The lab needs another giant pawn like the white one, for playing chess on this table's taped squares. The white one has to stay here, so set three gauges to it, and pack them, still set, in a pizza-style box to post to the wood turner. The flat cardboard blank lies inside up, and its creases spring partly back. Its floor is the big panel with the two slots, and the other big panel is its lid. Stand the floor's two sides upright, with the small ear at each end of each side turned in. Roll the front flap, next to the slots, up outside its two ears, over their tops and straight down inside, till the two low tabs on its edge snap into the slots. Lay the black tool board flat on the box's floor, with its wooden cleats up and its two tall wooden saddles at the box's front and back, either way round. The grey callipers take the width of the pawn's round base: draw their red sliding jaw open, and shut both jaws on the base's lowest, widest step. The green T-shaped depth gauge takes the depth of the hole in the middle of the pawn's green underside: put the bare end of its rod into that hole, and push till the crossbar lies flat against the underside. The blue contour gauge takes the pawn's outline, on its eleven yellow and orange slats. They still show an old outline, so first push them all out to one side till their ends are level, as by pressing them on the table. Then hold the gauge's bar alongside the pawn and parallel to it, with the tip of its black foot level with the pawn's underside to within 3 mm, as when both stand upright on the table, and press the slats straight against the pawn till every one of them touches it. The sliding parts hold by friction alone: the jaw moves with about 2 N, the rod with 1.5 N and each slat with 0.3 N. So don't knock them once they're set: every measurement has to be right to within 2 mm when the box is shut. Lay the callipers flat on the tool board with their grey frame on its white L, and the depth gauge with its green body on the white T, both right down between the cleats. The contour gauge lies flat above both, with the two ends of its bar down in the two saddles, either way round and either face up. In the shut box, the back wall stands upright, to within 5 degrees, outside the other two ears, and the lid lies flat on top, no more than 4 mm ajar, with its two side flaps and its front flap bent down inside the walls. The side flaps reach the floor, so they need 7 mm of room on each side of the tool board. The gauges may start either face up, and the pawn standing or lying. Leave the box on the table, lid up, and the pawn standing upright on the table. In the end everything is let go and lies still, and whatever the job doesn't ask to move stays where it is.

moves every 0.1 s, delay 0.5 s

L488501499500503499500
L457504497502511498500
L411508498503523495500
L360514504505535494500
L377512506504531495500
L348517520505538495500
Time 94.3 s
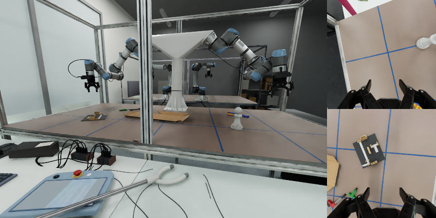C511 R316531615503600503401503514088 L711531502511599492412514545088

L386513519504528496500
L363516535505534497500
L396512530504526498500
L379514545504531498500
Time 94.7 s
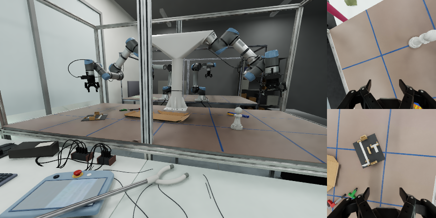C511 R316531615503600503401503514088 L693532502513599493420515559088

L380513552504531499500
L405510544503525500500
L423508539503520500500
L451504526502513500500
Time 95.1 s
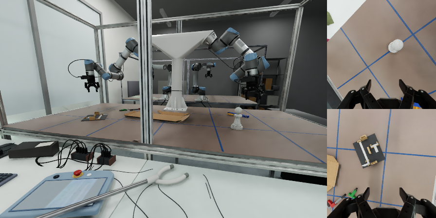C511 R316531615503600503401503514088 L662536506515599493440515579088

L471502516501508500500
L484501509501504500500
L492500505
L496500502
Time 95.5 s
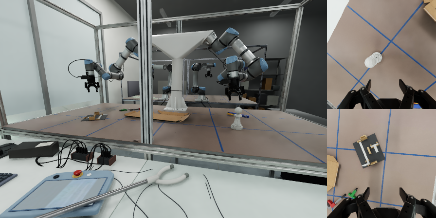C511 R316531615503600503401503514088 L635539516514599493460513591088

L498500501
hold
hold
L487504501500503500500
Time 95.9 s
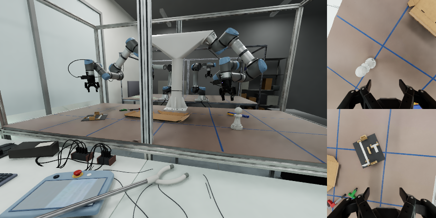C511 R316531615503600503401503514088 L626540520514599493468511594088

L453517506501511501500
L404534518503522501500
L350551538505533503500
L368544536505529502500
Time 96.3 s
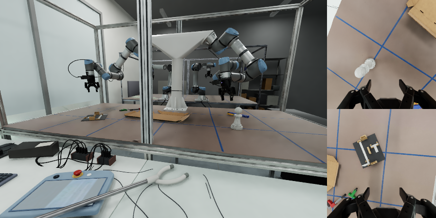C511 R316531615503600503401503514088 L625540521514599493469511594088

L400533530503522502500
L377537550504526503500
L407528541503520502500
L367535569505528504500
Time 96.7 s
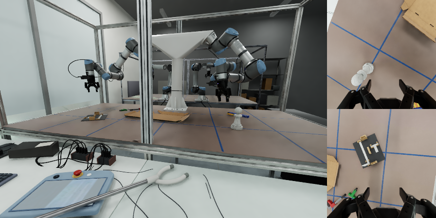C511 R316531615503600503401503514088 L615544522512599493477510597088

L395526557504522503500
L371528581505527505500
L402520564504520504500
L396518576505521505500
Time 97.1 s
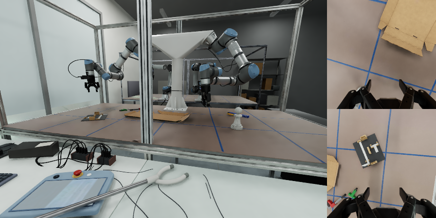C511 R316531615503600503401503514088 L584554531509599494499506600088

L412513568504518504500
L436509551503513503500
L459506534502509502500
L478503518501505501500
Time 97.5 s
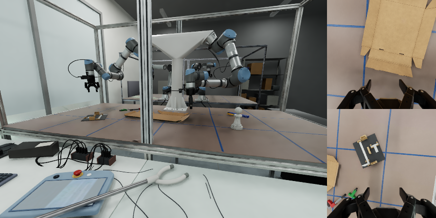C511 R316531615503600503401503514088 L556561545505600497520502598088

L489502508
L495501503
L498501501
hold
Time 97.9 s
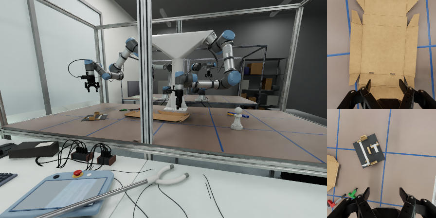C511 R316531615503600503401503514088 L534564561501600500534500594088

hold
hold
hold
L500506498
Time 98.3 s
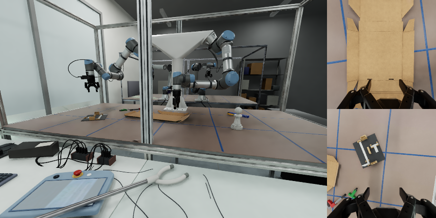C511 R316531615503600503401503514088 L530565564500600500538500593088

L500512498
L500518497
L499521498
L499523498
L499524498
L499519498
L498518498
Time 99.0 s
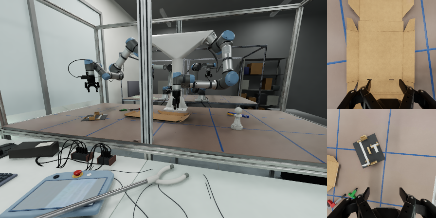C511 R316531615503600503401503514088 L529566564500600500538500593088

L498517498
L498518499
L498517499
L499517499
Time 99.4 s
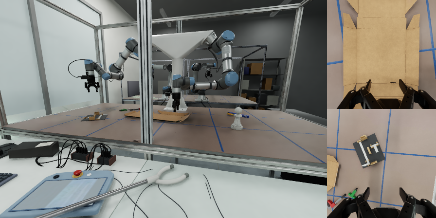C511 R316531615503600503401503514088 L529571564500600500538500593088

L499515499
L499514499
L499512499
L499511500
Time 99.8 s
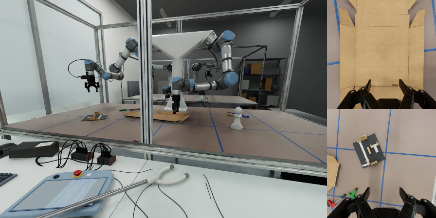C511 R316531615503600503401503514088 L529576563500600500538500593088

L499510500
L499509500
L499509500
L500508500
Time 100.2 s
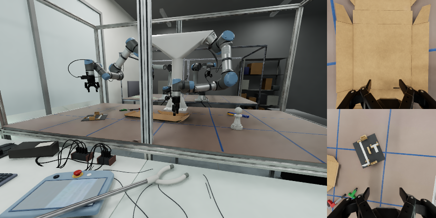C511 R316531615503600503401503514088 L529580563500600500538500593088

L500507500
L500506500
L500505500
L499505501
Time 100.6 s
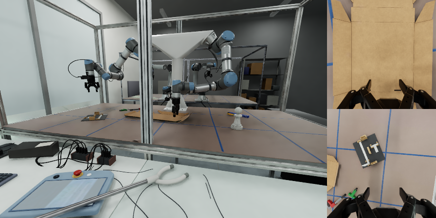C511 R316531615503600503401503514088 L529582563500600500538500593088

L499504501
L499504501
L499504500
L500504500
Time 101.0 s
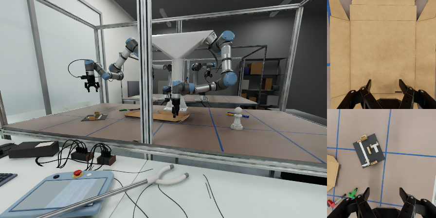C511 R316531615503600503401503514088 L529584562500600500538500593088

L500503500
L500503500
L500503500
L500503500
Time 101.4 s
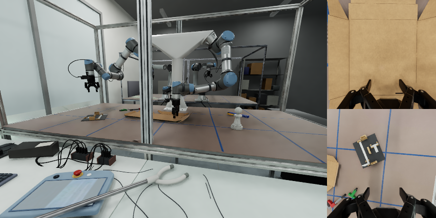C511 R316531615503600503401503514088 L529585563500600500538500593088

L500503501
L499503501
L499503501
L499502500
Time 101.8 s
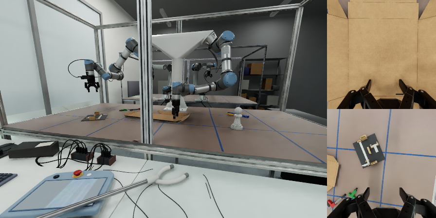C511 R316531615503600503401503514088 L529586562500600500538500593088

hold
hold
hold
hold
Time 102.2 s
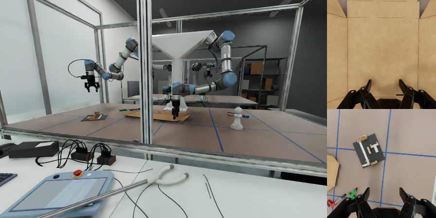C511 R316531615503600503401503514088 L529587563500600500538500593088

L500501501
L500502501
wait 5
R500500499
R501501496500501500500
R503502491501503500500
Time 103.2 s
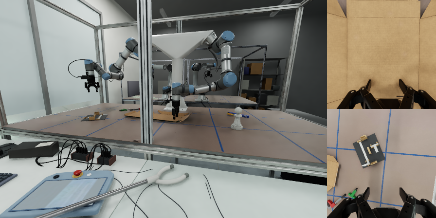C511 R316531615503600503401503514088 L528587563500600500538500593088

R506504484501506500500
R509505477502508501500
R513507471502511501500
R516509464503513501500
R521511458503515502500
R525513452504518502500
R530515447504520502500
R536517443504522502500
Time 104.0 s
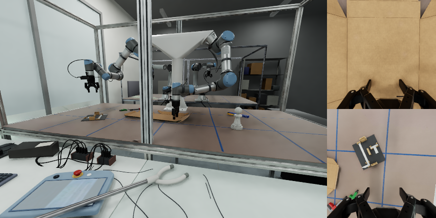C511 R317532612503600504402502518088 L528587563500600500538500593088

R542518439504523503500
R548520436504525503500
R555521434504526504500
R562522432504527504500
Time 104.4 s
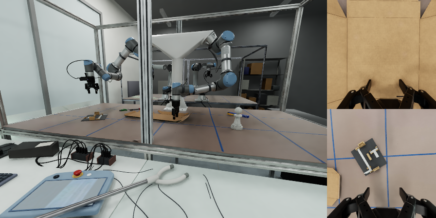C511 R322535603502600506405500530088 L528587563500600500538500593088

R569524432505528504500
R576525432505529505500
R583526433505530505500
R590526435504530505500
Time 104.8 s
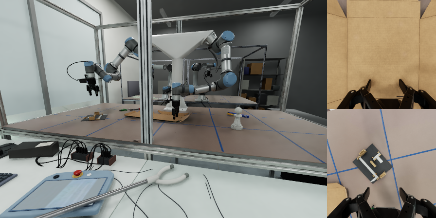C511 R331539589502600509412497548088 L528587563500600500538500593088

R596526437504531506500
R602526441504531506500
R607526445504531506500
R611525449504531506500
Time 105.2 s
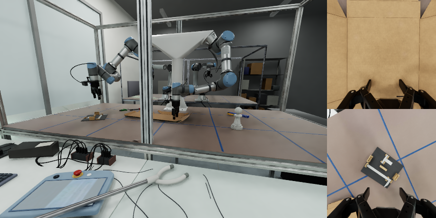C511 R347545573501599513426492567088 L528587563500600500538500593088

R615524454504531506500
R618522460503531506500
R620521465503530506500
R621519471503530506500
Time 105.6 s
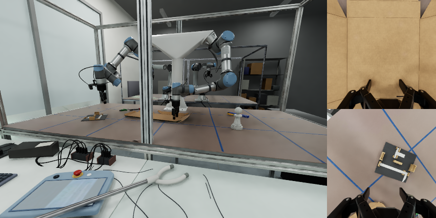C511 R370551558500599516446486583088 L528587563500600500538500593088

R620517476503529506500
R618515481503528506500
R615513486503527506500
R611511491503525506500
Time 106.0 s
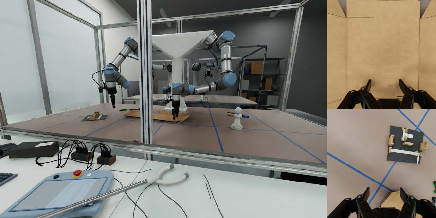C511 R397557546499598519470481594088 L528587563500600500538500593088

R607509495503524506500
R601507499502522505500
R594505501502520505500
R586504503502518504500
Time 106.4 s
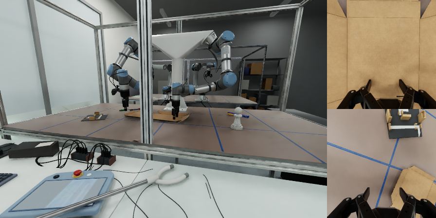C511 R425561541499598522495478597088 L528587563500600500538500593088

R576502504502516504500
R566501505502514504500
R556501505501512503500
R544500505501510502500
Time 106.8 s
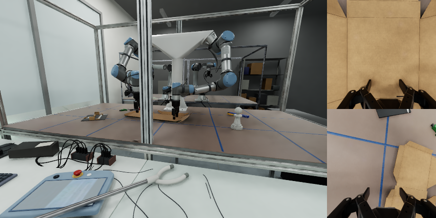C511 R451564539499597524516476596088 L528587563500600500538500593088

R532500504501507502500
R521500502500504501500
R513500501
R507500501
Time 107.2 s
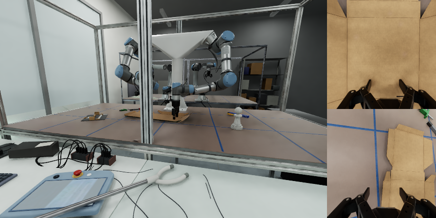C511 R469564540499597526530476592088 L528587563500600500538500593088

R504500500
R503499500
R503499500
R502499500
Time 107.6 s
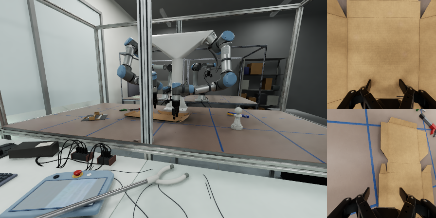C511 R478565542499596526536476590088 L528587563500600500538500593088

hold
hold
hold
hold
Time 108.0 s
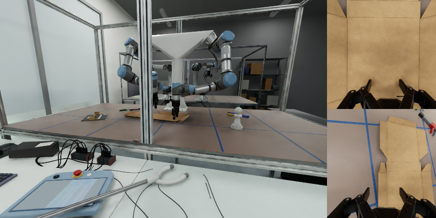C511 R479565542499596526537476590088 L528587563500600500538500593088

R499506499500500500460
R498512499501500500460
R498518498501500500460
R497522499
R498519499501501500467
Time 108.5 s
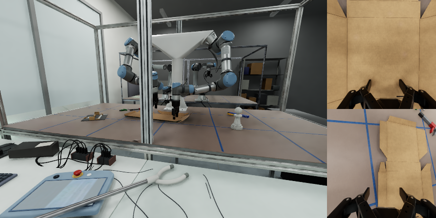C511 R479565542499597526537476590088 L528587563500600500538500593088

R498520499500501500482
R498521500
R498523500
R498520500
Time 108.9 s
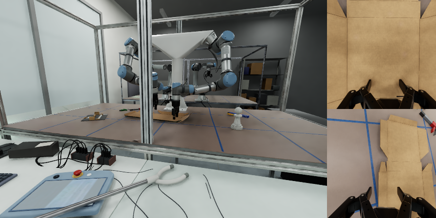C511 R479567541499596526537476590070 L528587563500600500538500593088

R498521501
R499522501
R499522501
R500519502
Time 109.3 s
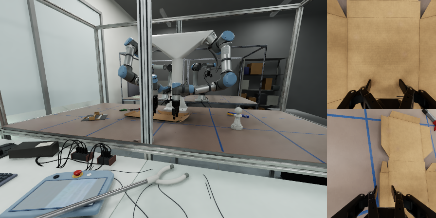C511 R479571541500596527537475590045 L528587563500600500538500593088

R500516502
R500514502
R500512502
R500509504
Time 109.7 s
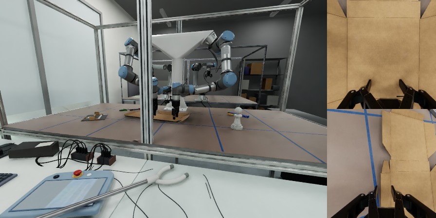C511 R479576541500596526537476590044 L528587563500600500538500593088

R501505507
R502502509
R502500510
R501497511
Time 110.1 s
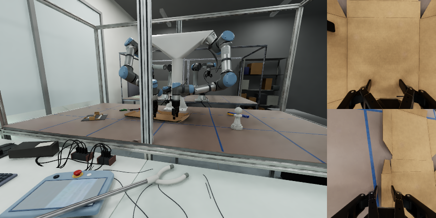C511 R479580542500596526537476590044 L528587563500600500538500593088

R501494511499500501500
R501491511498500502500
R501490511497500502500
R501492510496500502500
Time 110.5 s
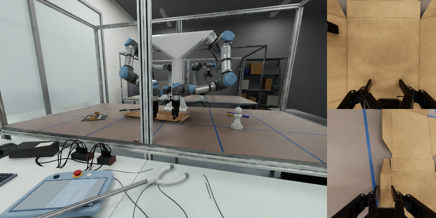C511 R480581542500597526537476590044 L528587563500600500538500593088

R500496509496500502500
R500499508496500503500
R499501506496501503500
R499502506496501503500
